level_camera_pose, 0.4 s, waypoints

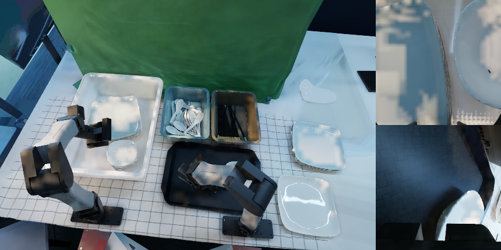R 197 936 264, 60 70 38, 58 -71 39, 3. L -379 909 462, 39 87 28, 9 27 -96, 56. Camera 966, 2 86 51, 100 -3 0
R549734316560570538558429539003 L405727365539587528509527404056

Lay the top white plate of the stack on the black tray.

R549730316560570538559429539000 L406727363540588527509526404047
